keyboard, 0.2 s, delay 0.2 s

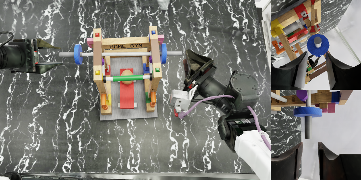R 155 603 312, -69 18 70, -1 -97 25, 29. L -215 593 317, 50 75 44, -2 -49 87, 33. Camera 803, 2 94 34, 100 -2 0

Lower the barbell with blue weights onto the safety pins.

R> x1
